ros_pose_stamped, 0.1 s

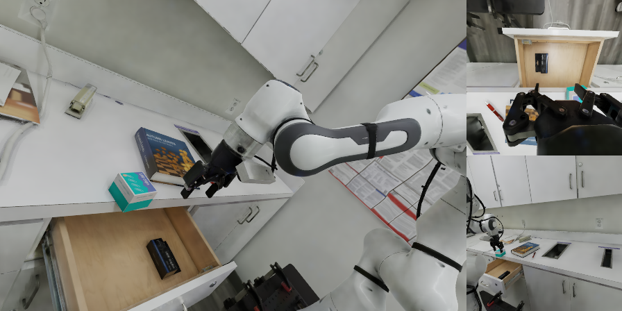R 433 315 96, 3 2 -100, 2 100 2, 88. Camera 167 750 404, 48 -83 -30, -59 -56 58
pose: {position: {x: 0.4329, y: 0.3145, z: 0.0959}, orientation: {x: 0.008, y: 1.000, z: 0.010, w: 0.013}}
gripper: {position: 0.0878}

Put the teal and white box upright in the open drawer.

pose: {position: {x: 0.4886, y: 0.3725, z: 0.1074}, orientation: {x: -0.048, y: 0.999, z: -0.001, w: 0.000}}
